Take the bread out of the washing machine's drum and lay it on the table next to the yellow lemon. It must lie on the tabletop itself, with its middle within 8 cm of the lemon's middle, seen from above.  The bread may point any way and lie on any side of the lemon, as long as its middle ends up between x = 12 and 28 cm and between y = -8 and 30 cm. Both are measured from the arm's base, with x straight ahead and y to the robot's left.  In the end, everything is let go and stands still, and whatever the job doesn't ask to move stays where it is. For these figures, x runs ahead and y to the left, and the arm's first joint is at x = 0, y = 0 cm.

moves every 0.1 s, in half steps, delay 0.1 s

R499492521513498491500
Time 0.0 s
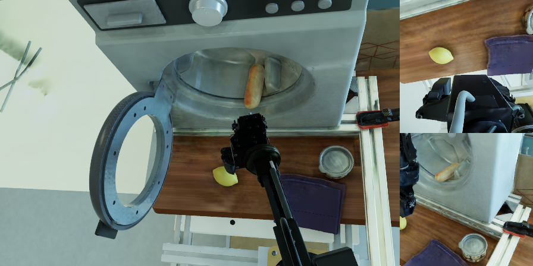C564 R479674294490598485405495531049

R502486547527494480500
R498482564535490477500
R495480571537490478500
R495480575537492478500
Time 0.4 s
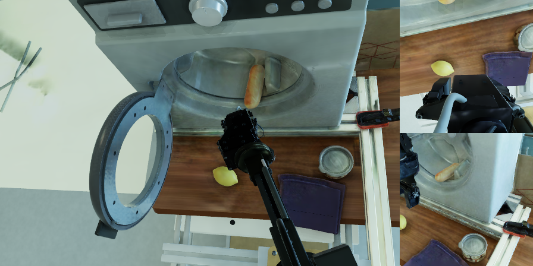C564 R480672300500600498404500528049

R495480575535492477500
R497486576534492476500
R496488569532492480500
R495494547521494488500
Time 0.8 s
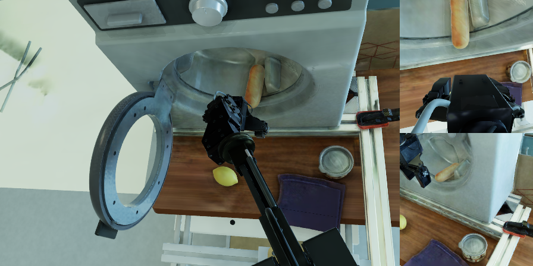C564 R480668314515596524404509525049

R499500539519494487500
R502502543522494486500
R501504540519494487500
R500504527513496491500
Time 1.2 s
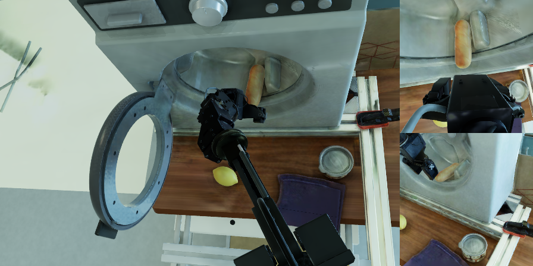C564 R481667322523589540404515524049

R500504522506498496500
R500506522
R502508523
R505508522
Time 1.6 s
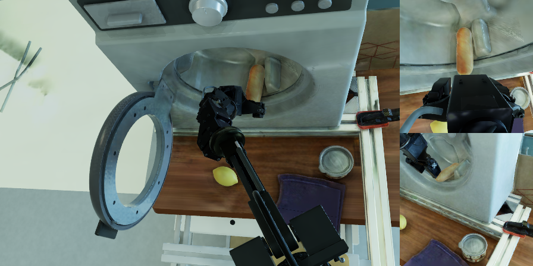C564 R480668325525587543404516523049

R507508521
R509508522
R508506520
R506504514
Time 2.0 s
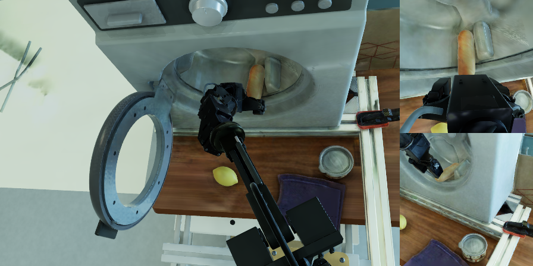C564 R480669327524587543404515523049

R504502511
R504500511
R504500511
R504500511
R505500509
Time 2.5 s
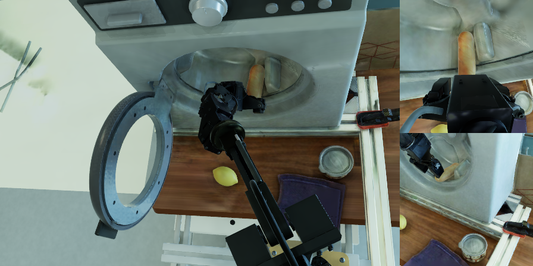C564 R481670328524587543404515524049

R502500505
hold
hold
hold
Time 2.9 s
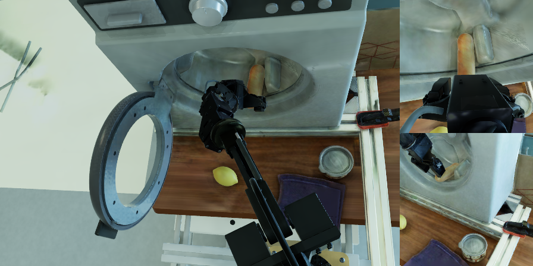C564 R481670329525586544404516523049

R506510510
R515522520501500498500
R518530522
R517530524
R511524519
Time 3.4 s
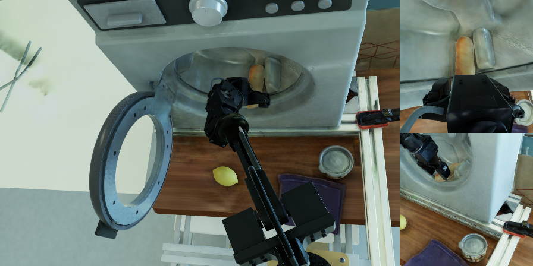C564 R483674333525586544404517523049

R509518513
R504510506500500500471
R501504503500500500471
R500500500500500500484
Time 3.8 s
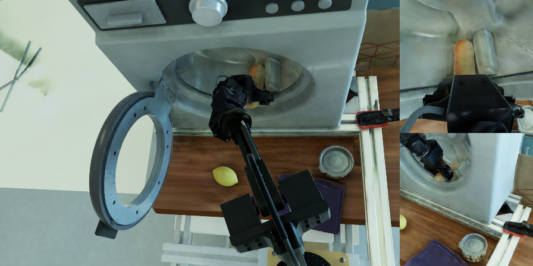C564 R484677335526586544404517523038

R500498500500500500491
R500498500500500500492
R502500501500500500492
R499490488
R495478478
R491470467
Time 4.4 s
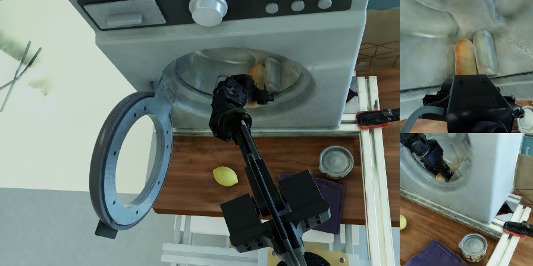C564 R484676335525586545404516523029

R487458463
R488476470
R490494484
R496504489
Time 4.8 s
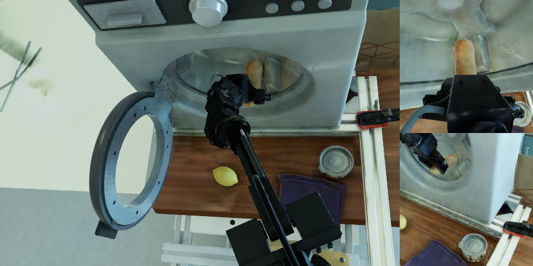C564 R484669332525584548404516523029

R496504489
R496504489
R496504489
R496502494
R497500496
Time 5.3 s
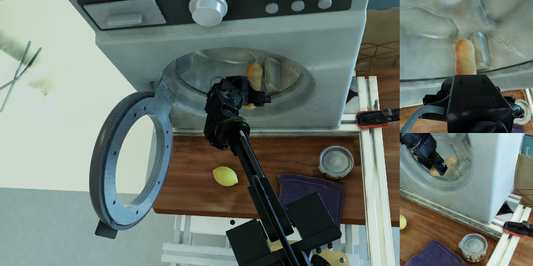C564 R483669331526585547404517522029

hold
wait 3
R500502482499486502490
R497500465500472504490
R497500452503468508490
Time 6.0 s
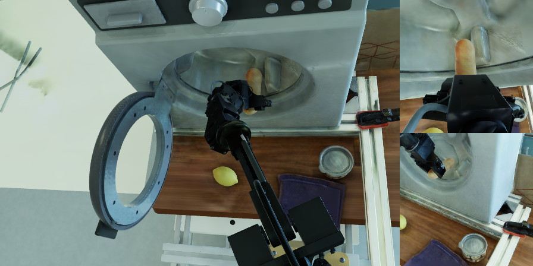C564 R483670328523586546403518515029

R497500445504468511490
R499510437502472510490
R503518435502476510490
R504516451503482508490
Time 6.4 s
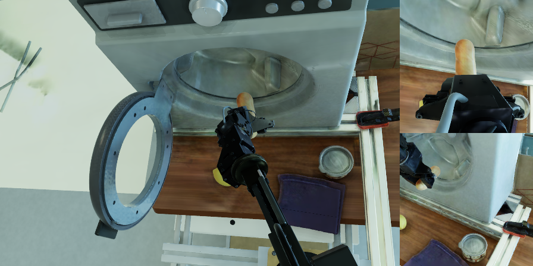C564 R481672315507587549401513491029

R502522454503486508490
R501532452500484509490
R503536448498484508490
R503542457500490509490
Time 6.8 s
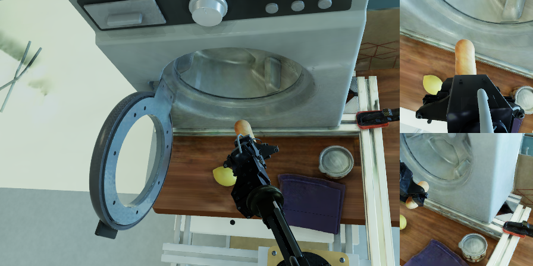C564 R481678304496588547403508477029

R502552463500494509490
R503554466499496506490
R503556475500500504490
R502554483498502504490
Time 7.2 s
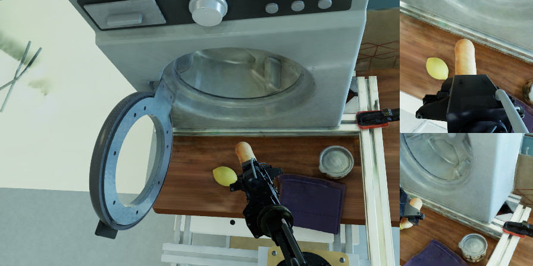C564 R481687297488587548404502471029

R502550486
R503540490499502502490
R503532493
R504518497
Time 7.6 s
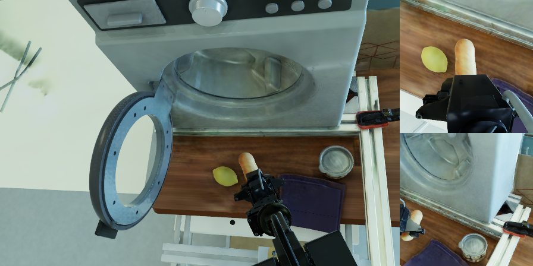C564 R481696294486587547404500471029

R502514501
R501514503
R502518501
R502518501
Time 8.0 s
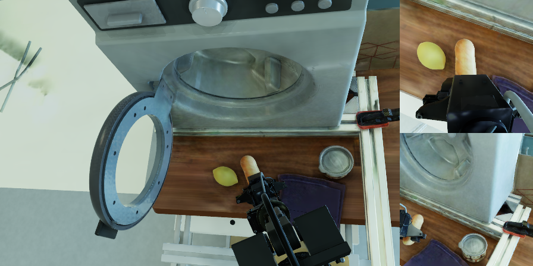C564 R481700294486587547404500472029

R499516502
R500516500
R500510500
R499504502
